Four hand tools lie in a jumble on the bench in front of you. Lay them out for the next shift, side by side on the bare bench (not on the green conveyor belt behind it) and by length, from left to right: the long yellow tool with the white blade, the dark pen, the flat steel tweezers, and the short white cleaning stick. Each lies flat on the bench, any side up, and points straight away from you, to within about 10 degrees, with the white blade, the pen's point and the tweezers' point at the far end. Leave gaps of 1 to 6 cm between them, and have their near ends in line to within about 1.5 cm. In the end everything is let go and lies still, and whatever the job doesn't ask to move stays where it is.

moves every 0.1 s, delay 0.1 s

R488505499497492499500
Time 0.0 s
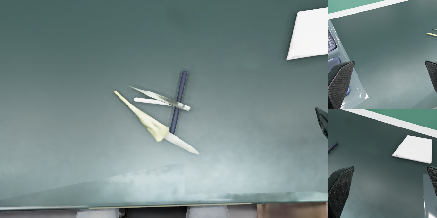C582 R571631272472561574593498537083e572629209 L430632255528560575594499465082e432629190

R476510498495485498500
R468514497493479496493
R465514496493477495493
R465514496493477495493e508488501
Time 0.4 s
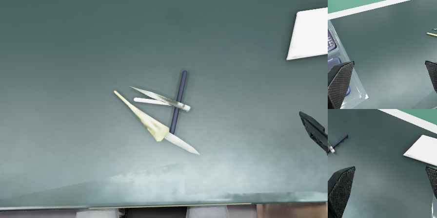C582 R563635271463566565586498551079e572628210 L430632255528560575594499465082e432629190

R464514496493477495500e509487503
R464515495493477495494
R463515496494477496500
R465515496494477494494
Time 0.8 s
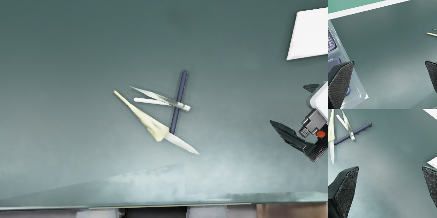C582 R551640271452574547569498573071e574624212 L430632255528560575594499465082e432629190

R466515495494478494500
R467516494495478493495
R467516494495478493500e502488521
R467516494496478492494e501488525
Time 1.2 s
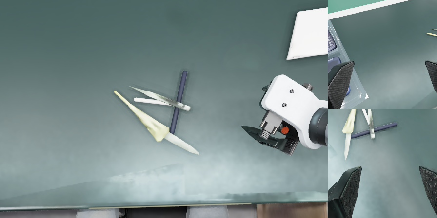C582 R539644270448580530547498588064e575622219 L430632255528560575594499465082e432629190

R467517493495478493500
R468518493495479493494
R470518494496479492500
R472517495497479491495
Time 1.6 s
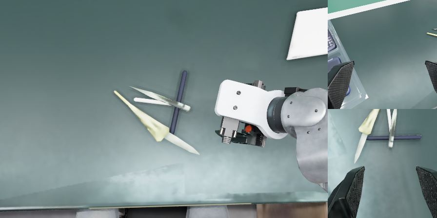C582 R527649269450586512520498598057e573619230 L430632255528560575594499465082e432629190

R474517495498479491500
R476516495498479491494
R477514496499479491500
R479513497501479491494
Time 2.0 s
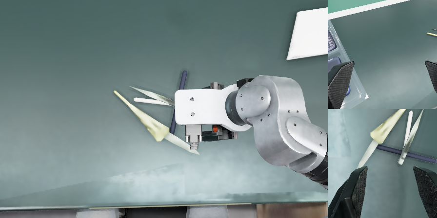C582 R516654268457590498494499600051e568618240 L430632255528560575594499465082e432629190

R480512498501479491500
R482511499502479491495
R483510500503479491500
R485509500504479492500e480489518
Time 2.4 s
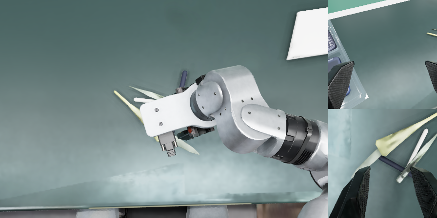C582 R508658267469594489468500595044e560616249 L430632255528560575594499465082e432629190

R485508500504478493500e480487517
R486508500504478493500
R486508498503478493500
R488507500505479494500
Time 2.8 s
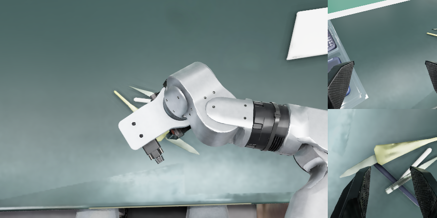C582 R503661266481597487443500582043e553613254 L430632255528560575594499465082e432629190

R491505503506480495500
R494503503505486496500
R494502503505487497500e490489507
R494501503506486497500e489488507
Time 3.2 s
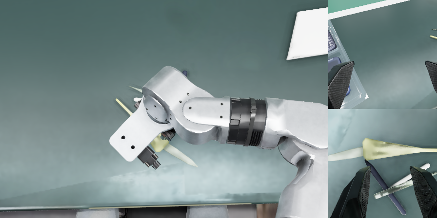C582 R500664265491599489427501569043e548612257 L430632255528560575594499465082e432629190

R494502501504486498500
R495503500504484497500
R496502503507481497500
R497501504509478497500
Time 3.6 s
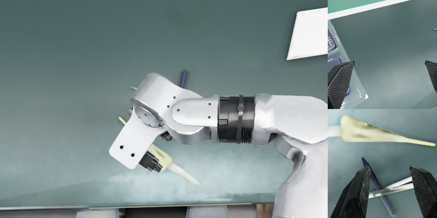C582 R499666265497600492416502554043e545609258 L430632255528560575594499465082e432629190

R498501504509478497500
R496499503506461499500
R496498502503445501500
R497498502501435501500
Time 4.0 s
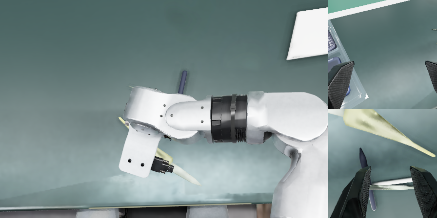C582 R499667265501600500402501521043e543607259 L430632255528560575594499465082e432629190

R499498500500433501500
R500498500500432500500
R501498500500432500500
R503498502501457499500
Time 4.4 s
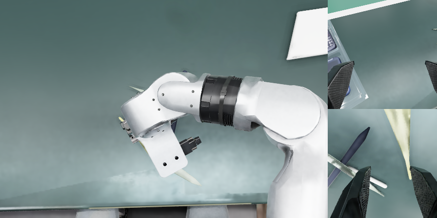C582 R497666263497600500418498443043e539602260 L430632255528560575594499465082e432629190

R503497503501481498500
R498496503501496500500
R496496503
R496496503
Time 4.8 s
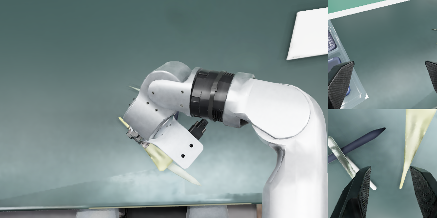C582 R499667263500600499436499423043e536602261 L430632255528560575594499465082e432629190

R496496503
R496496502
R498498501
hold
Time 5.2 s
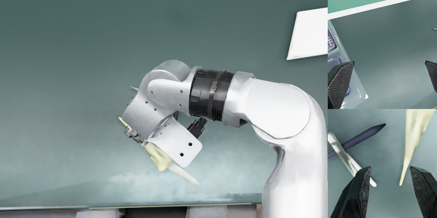C582 R498666264499600500437499423043e536601261 L430632255528560575594499465082e432629190

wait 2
R503501488498500498500
R507503479497501497500
R508504472495502496500
R508504475496502496500
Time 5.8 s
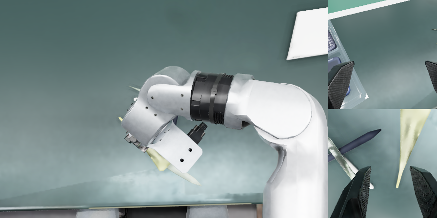C582 R499666260501600499436500423043e536601261 L430632255528560575594499465082e432629190

R507504479495502495500
R507504482495502495500
R506503485494502495500
R505503486495502496500
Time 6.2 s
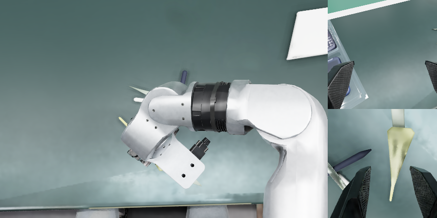C582 R501667255506600496435500424043e537602261 L430632255528560575594499465082e432629190

R505503488495502497500
R504502489496502497500
R504502489496501497500
R504502489496501497500
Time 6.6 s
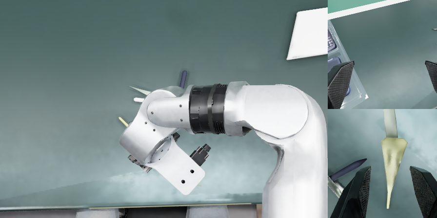C582 R502667252509599492433500426043e536602261 L430632255528560575594499465082e432629190

R504502491497501497500
R503502492497500498500
R502502494
R502501495
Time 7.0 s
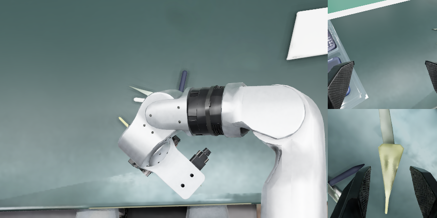C582 R502668250511599490433500426043e536603261 L430632255528560575594499465082e432629190

R502501496
R502501496
R502501497
R501501498
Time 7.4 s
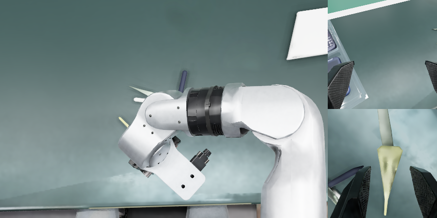C582 R503668249511599489433499426043e536603261 L430632255528560575594499465082e432629190

hold
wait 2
R499515499
R499529499
R500525503
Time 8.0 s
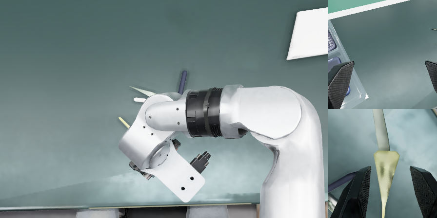C582 R503671247511598486433497426043e535604260 L430632255528560575594499465082e432629190

R501512507503499500500
R500505505
R500504503502500500460
R500504503502501500460
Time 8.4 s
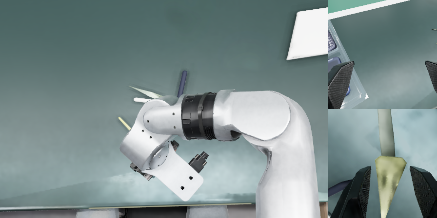C582 R503675248512598487435498424038e534608260 L430632255528560575594499465082e432629190

R498504500501501501469
R498504500501502501469
R498504500501502501469
R498497501
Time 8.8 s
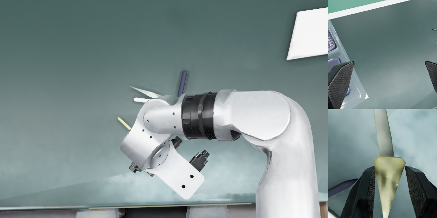C582 R503675248513598488435500424032e535608260 L430632255528560575594499465082e432629190

R498490501
R498481501503501504490
R498475500506500508490
R497472500509500511490
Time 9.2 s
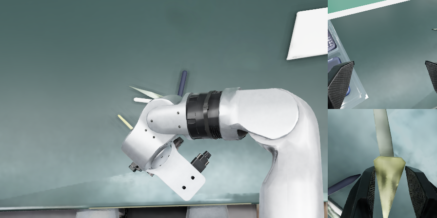C582 R503671249510599491433500426032e537605260 L430632255528560575594499465082e432629190

R495471500510499511490
R495481501508499508490
R496491501504499504490
R497497502502499502490
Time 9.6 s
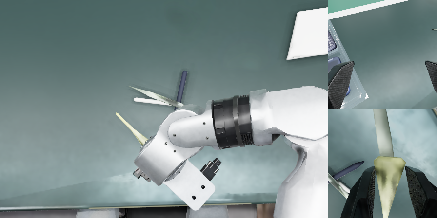C582 R503663248500600498433499426032e543601260 L430632255528560575594499465082e432629190

R498498503
R498498504
R498499504
R499499503
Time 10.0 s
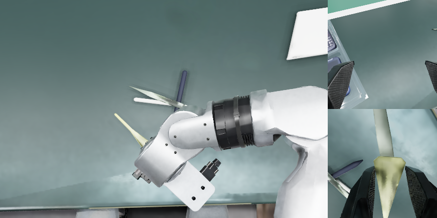C582 R503663248499600499433498425032e543601260 L430632255528560575594499465082e432629190

R499499502
hold
hold
hold
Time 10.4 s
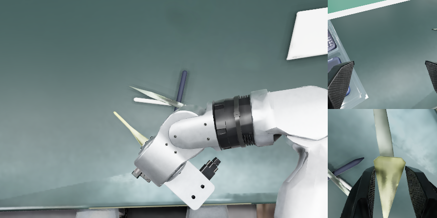C582 R503663249499600500433499425032e544601260 L430632255528560575594499465082e432629190

hold
R502500504500508500490
R504501507500517499490
R506501509499523499490
R506501507497524499490
R506501508497524499490
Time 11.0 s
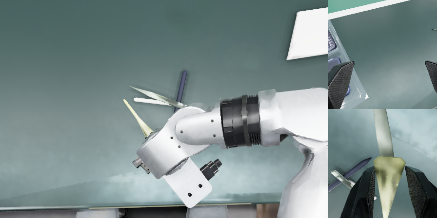C582 R504663252499600501421500439032e546601259 L430632255528560575594499465082e432629190

R506501509498524499490
R506501509498524500490
R506501509498524500490
R505501508498524500490
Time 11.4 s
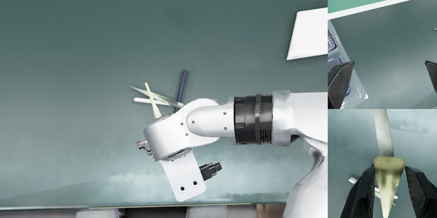C582 R506663256500600499407500463032e549601258 L430632255528560575594499465082e432629190

R505501509498525500490
R506501509498525500490
R506501509497525500490
R505500509498524500490
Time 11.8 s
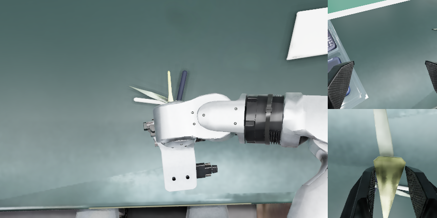C582 R508663260500600498400500492032e552602257 L430632255528560575594499465082e432629190

R505500510498524500490
R506501510498524500490
R506501509498525500490
R506501510498525500490
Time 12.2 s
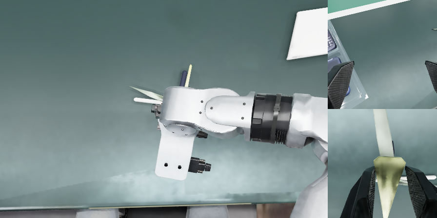C582 R510664264499600497402500520032e554603256 L430632255528560575594499465082e432629190

R506500510498524501490
R506500510498524501490
R506500510498525501490
R505501510498525501490
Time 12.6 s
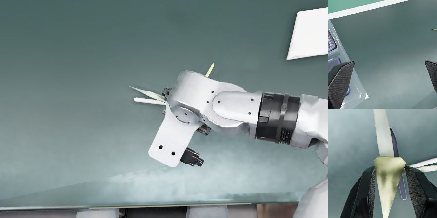C582 R512664268498600495412500547032e556604255 L430632255528560575594499465082e432629190

R506501511499525501490
R506500511499524501490
R506500511499524501490
R506500511499525501490
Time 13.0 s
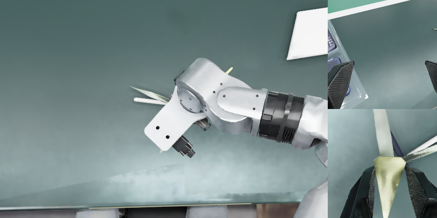C582 R514664272496600495429501570032e557605254 L430632255528560575594499465082e432629190

R506500511499525501490
R506500511499525502490
R505500511500524502490
R505500511500524502490
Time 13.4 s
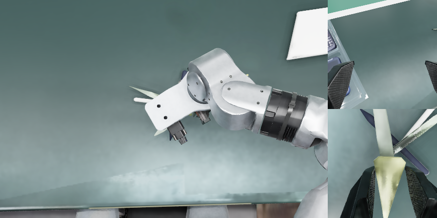C582 R517664275493600495453501588032e557606254 L430632255528560575594499465082e432629190

R505500512500524501490
R505500512499525501490
R506500512500525501490
R506500511500525502490
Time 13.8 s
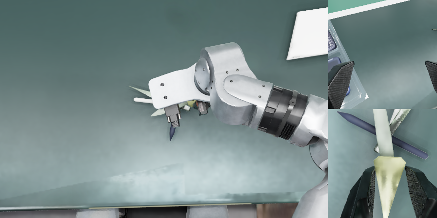C582 R519665279491600498480501598032e557608254 L430632255528560575594499465082e432629190

R506500511500524502490
R506500511500524502490
R506500512500524501490
R506500512500524501490
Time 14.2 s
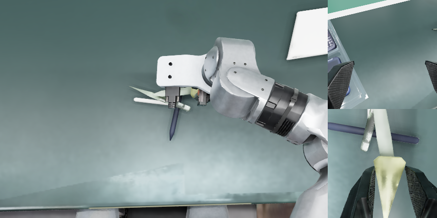C582 R522665283489599500508501600032e556610254 L430632255528560575594499465082e432629190

R506500512500524501490
R507500511501525501490
R507500511501525501490
R507499511501524501490
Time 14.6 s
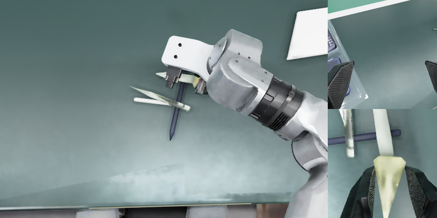C582 R524665287489599504536501593032e553613254 L430632255528560575594499465082e432629190

R508499512501524501490
R508499511501524501490
R508500511500524501490
R509500512501524500490
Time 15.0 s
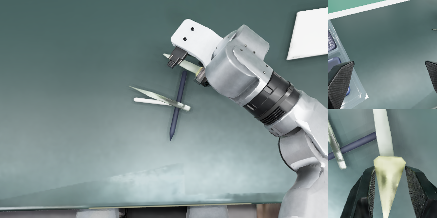C582 R526665290488599507561502579032e551615254 L430632255528560575594499465082e432629190

R510500513501525500490
R504500507499524502490
R503501507500523502490
R501502507500523503490
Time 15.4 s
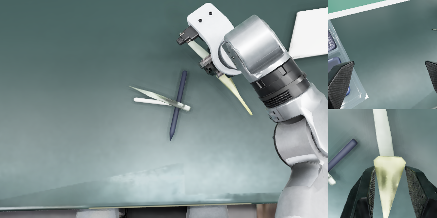C582 R530666294493599512582499557032e549614256 L430632255528560575594499465082e432629190

R502503509501523502490
R504505508500523502490
R505506508501523501490
R505507508501523501490
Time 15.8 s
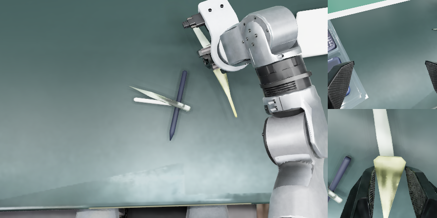C582 R531668296496599514595499532032e546616256 L430632255528560575594499465082e432629190

R503507507502523501490
R503508506502524501490
R501508505502522501490e500510495
R501504505502515500490e503504497
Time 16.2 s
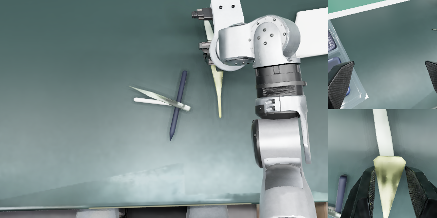C582 R532671297499599516600500504032e543620255 L430632255528560575594499465082e432629190

R499503503501507500490
R498505501
R500506500
R500506501
